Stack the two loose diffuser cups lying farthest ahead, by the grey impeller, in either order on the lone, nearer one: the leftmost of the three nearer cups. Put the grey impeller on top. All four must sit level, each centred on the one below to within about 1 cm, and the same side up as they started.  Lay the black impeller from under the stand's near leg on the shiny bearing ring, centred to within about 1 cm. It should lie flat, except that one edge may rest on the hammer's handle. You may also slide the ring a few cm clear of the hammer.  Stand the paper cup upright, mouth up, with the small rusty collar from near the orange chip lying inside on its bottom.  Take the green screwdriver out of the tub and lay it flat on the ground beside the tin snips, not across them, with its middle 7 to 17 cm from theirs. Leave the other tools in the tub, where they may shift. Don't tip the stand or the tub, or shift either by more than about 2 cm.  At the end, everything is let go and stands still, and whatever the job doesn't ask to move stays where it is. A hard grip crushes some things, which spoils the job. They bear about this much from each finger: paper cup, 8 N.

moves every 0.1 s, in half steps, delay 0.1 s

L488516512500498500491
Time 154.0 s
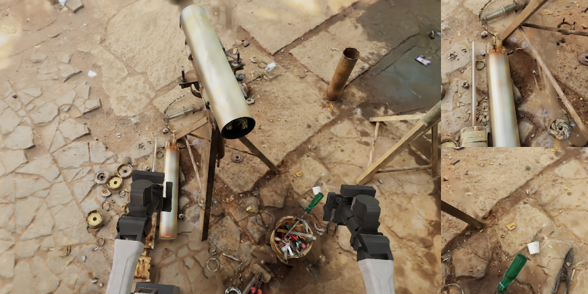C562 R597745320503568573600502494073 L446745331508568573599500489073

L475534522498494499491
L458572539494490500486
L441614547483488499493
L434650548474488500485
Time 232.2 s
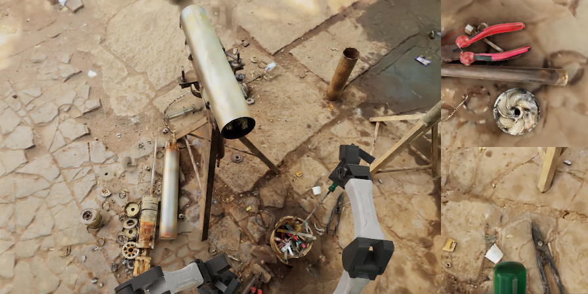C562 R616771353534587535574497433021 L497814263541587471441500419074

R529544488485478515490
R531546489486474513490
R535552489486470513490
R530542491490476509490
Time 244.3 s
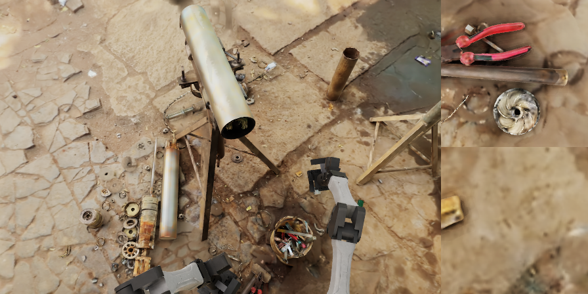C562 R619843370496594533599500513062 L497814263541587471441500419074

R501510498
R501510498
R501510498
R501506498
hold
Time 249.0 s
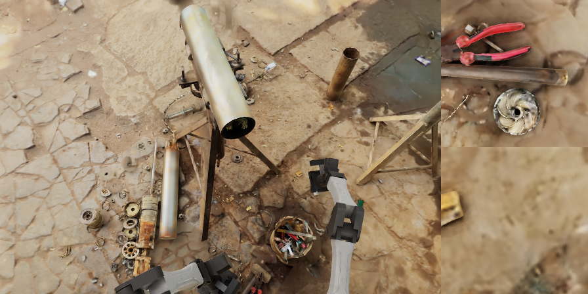C562 R618845370496595531599500512041 L497814263541587471441500419074

R502494505
R501494507
R501494507
R500496504502500501494
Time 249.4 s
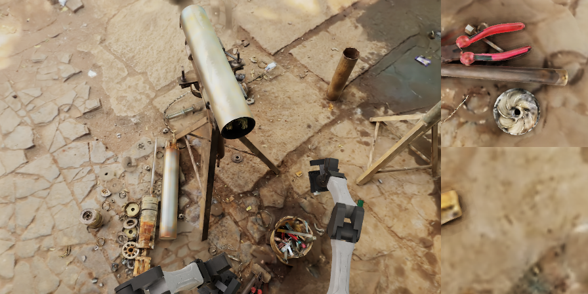C562 R618844370496595531599500512043 L497814263541587471441500419074

R499500502502500501493
hold
hold
hold
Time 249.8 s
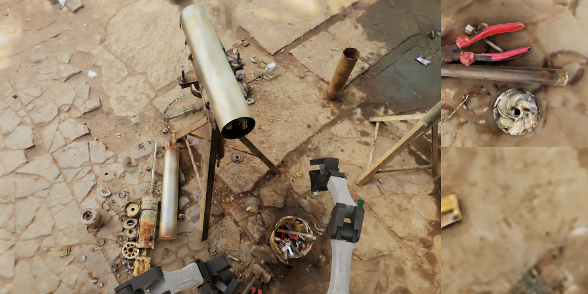C562 R618844370496595532599500512038 L497814263541587471441500419074

hold
R499502497
R498502495
R498502495
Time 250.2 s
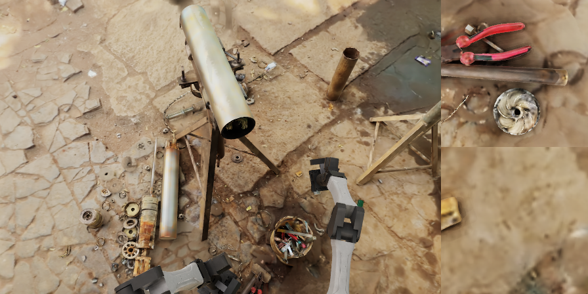C562 R619844371497594533599500512038 L497814263541587471441500419074

R500502494
R500502496
hold
R499486497
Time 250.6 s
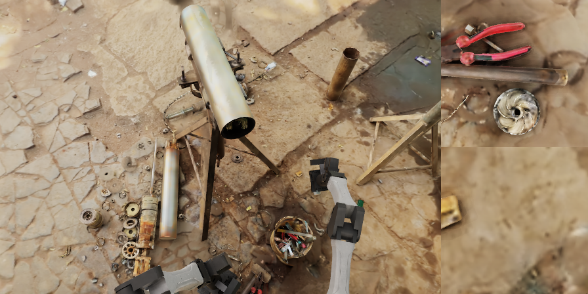C562 R618844370497595532599500512038 L497814263541587471441500419074

R501470498
R502452501
R502436505
R499438508517494505500
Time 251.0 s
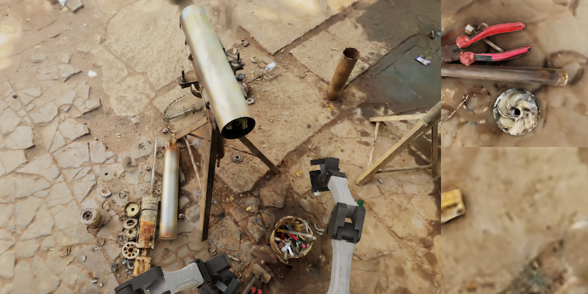C562 R618841369496595530599500512038 L497814263541587471441500419074

R496446505528488510500
R487464495538478518500
R484478487544472525500
R481490479547468528500
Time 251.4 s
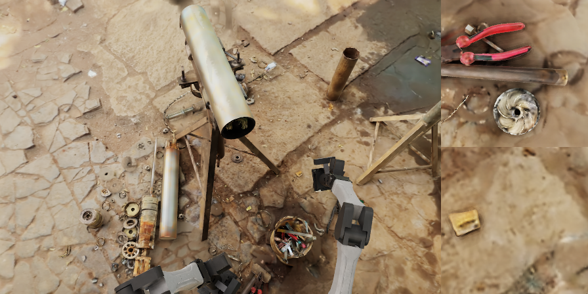C562 R618833371490585551598501518038 L497814263541587471441500419074

R473494476546464530500
R465494479548462529500
R460490481550460530500
R458488482550458530500
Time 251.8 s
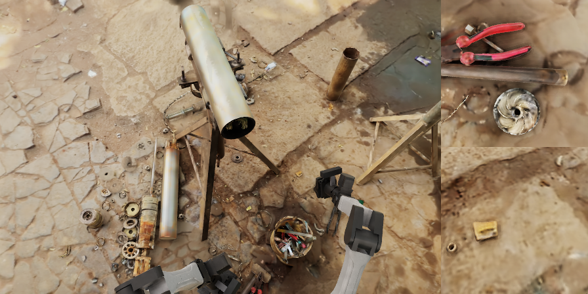C562 R616833369472564571594505532038 L497814263541587471441500419074

R458486480550458530500
R461490479550458530500
R457510469545458532500
R452538454534460534500
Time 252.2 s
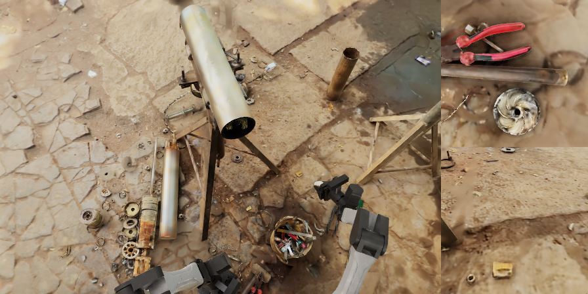C562 R615822372454530584587494549038 L497814263541587471441500419074

R448558443520464535500
R454558446510468533500
R460548455505474528500
R472540469497480523500
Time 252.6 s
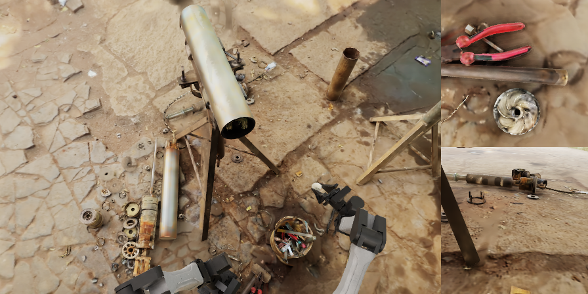C562 R611824368441511580580492559038 L497814263541587471441500419074

R484534480491488516500
R492528488493492510500
R497526492495496507500
R499528493496496505500
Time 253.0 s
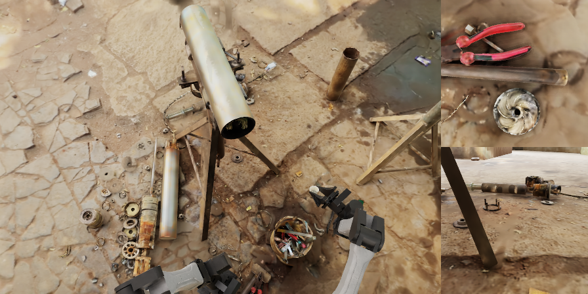C562 R608825365437507577577498564038 L497814263541587471441500419074

R500530494496496505500
R499528493
R499518493
R499506497
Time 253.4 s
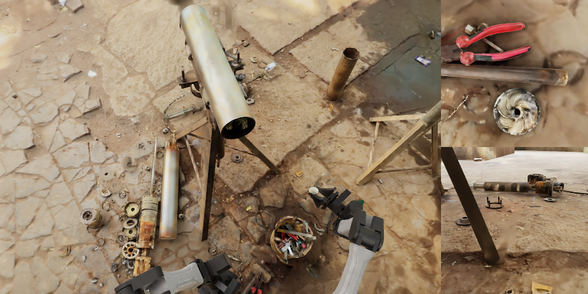C562 R608829364435507576576501565038 L497814263541587471441500419074

hold
R501498503
hold
hold
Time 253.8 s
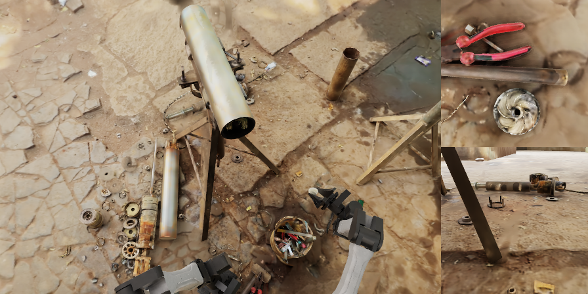C562 R608829364435507576576501565038 L497814263541587471441500419074

hold
R500514500
R500528500
R500528500
R499528497
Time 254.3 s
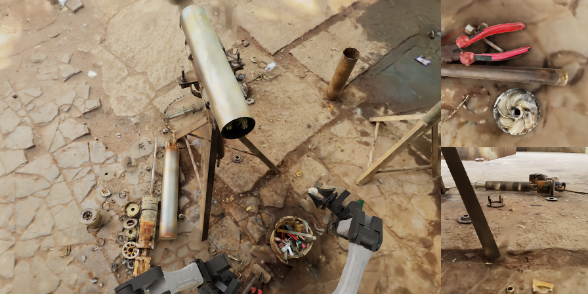C562 R608832364435507576576501565038 L497814263541587471441500419074

R500522500
R501520503
R500520500
R500520500
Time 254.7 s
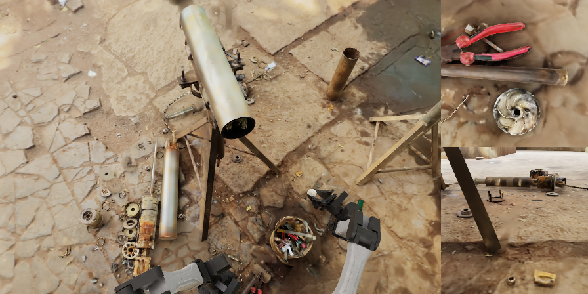C562 R608836364435507576576501565038 L497814263541587471441500419074

R500514500
R502512501
R502514501
R500512500
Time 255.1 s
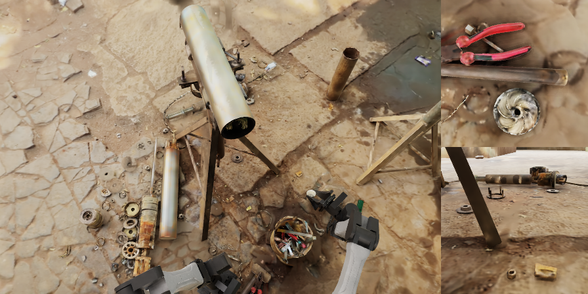C562 R608838364435507576576500565038 L497814263541587471441500419074

R500510500
R500504500
hold
hold
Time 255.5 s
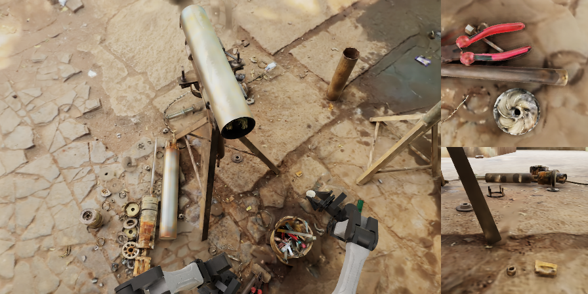C562 R608839364435507576576501565038 L497814263541587471441500419074

hold
R500500500501502498528
R500500500501502498528
R500500500500502500517
hold
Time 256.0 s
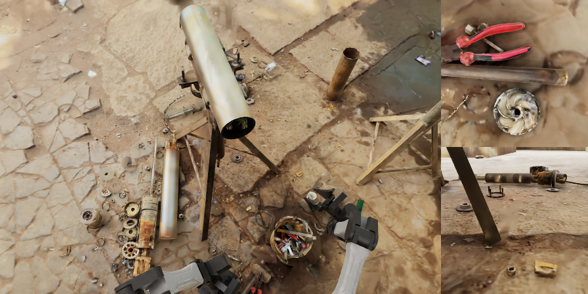C562 R608839364435507576576500565067 L497814263541587471441500419074

hold
hold
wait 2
R505498489
R512492481
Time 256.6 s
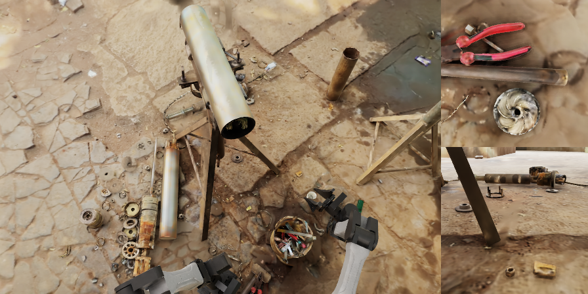C562 R608839364436507576576500565066 L497814263541587471441500419074

R519486475
R527474477
R528458479504496495500
R529442484509494495500
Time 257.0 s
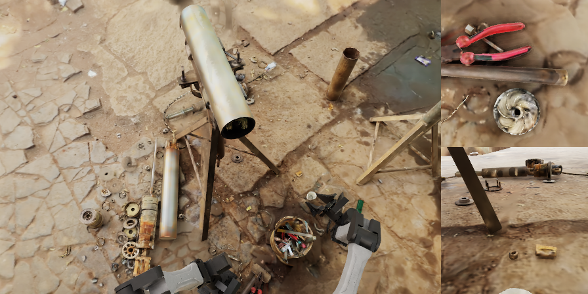C562 R610842357438510577578507562066 L497814263541587471441500419074

R526412494512494492500
R524394499512494492500
R496404520497502486500
R470422540484510480500
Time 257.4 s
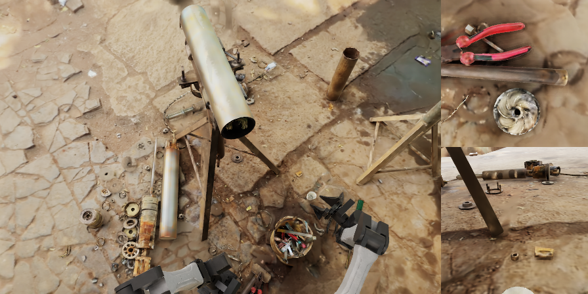C562 R613834354438512577578510561066 L497814263541587471441500419074

R450448561478518471500
R436468579474524465500
R442484582470530463489
R453490580468536463489
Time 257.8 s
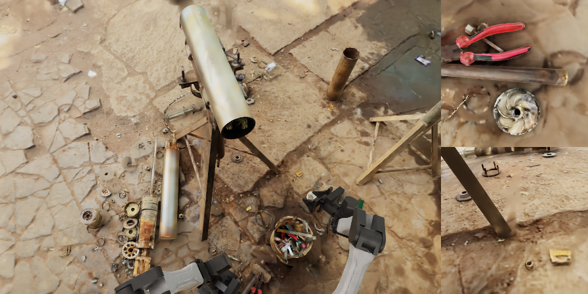C562 R601832359443533575582516555061 L497814263541587471441500419074

R477484581468542463488
R491472583470544463494
R504464578471546466486
R512462570472546469494
